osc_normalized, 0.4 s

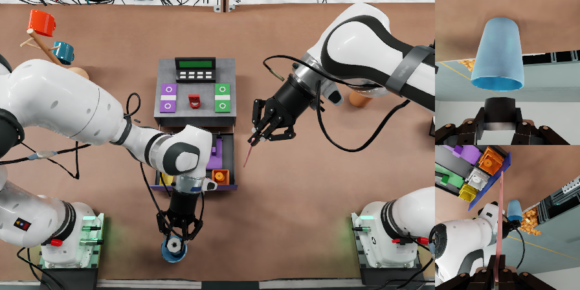R 160 -62 384, -47 59 -66, -77 -63 -1, 7. L -76 155 150, -84 21 -50, -23 -97 -2, 40. Camera -99 22 1033, 36 1 -93, 0 -100 -1

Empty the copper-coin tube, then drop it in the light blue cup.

[0.000, 0.000, 0.000, 0.000, 0.000, 0.000, 1.00, -0.030, 0.030, -0.062, -0.005, 0.001, -0.049, 1.00]
